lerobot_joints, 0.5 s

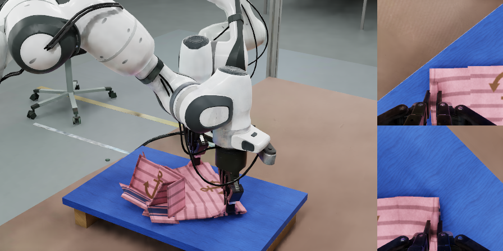R joints 33 26 22 -112 -13 135 13, 355 -17 122, 0 0 -100, 77 -63 0, 11. L joints -19 -5 -54 -152 -9 148 -122, 145 128 121, 0 0 -100, 85 -53 0, 11. Camera 1003 -1040 892, -55 72 -42, 80 60 0
{"right_j1.pos": 33.4, "right_j2.pos": 26.1, "right_j3.pos": 22.4, "right_j4.pos": -111.5, "right_j5.pos": -13.4, "right_j6.pos": 135.4, "right_j7.pos": 13.1, "right_grip.pos": 13, "left_j1.pos": -18.6, "left_j2.pos": -5.1, "left_j3.pos": -54.2, "left_j4.pos": -151.6, "left_j5.pos": -8.6, "left_j6.pos": 148.3, "left_j7.pos": -121.9, "left_grip.pos": 13}

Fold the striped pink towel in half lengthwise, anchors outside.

{"right_j1.pos": 31.8, "right_j2.pos": 13.1, "right_j3.pos": 25.4, "right_j4.pos": -115.2, "right_j5.pos": -6.8, "right_j6.pos": 127.3, "right_j7.pos": 13.8, "right_grip.pos": 0, "left_j1.pos": -28.5, "left_j2.pos": -24.0, "left_j3.pos": -46.4, "left_j4.pos": -148.6, "left_j5.pos": -22.8, "left_j6.pos": 128.7, "left_j7.pos": -109.9, "left_grip.pos": 0}
